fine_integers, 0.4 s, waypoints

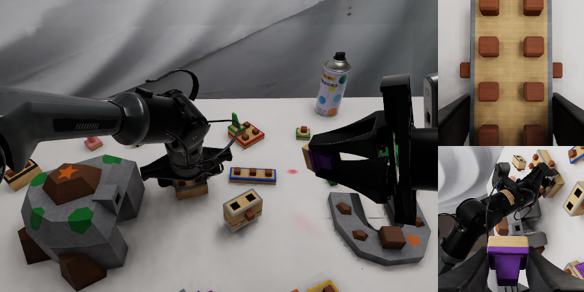R 256 -122 239, 45 81 -37, -20 -31 -93, 31. L 417 69 29, 37 10 -92, 26 -97 0, 63. Camera 27 -15 471, 73 4 -68, 0 -100 -5
25590,-12208,23940,-18964,5156,-3174,3099,41679,6850,2893,-30102,-3947,-5966,6325

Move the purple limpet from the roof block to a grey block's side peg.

25591,-12209,23938,-18965,5156,-3174,1942,41608,6867,2804,-30119,-3927,-5858,7574
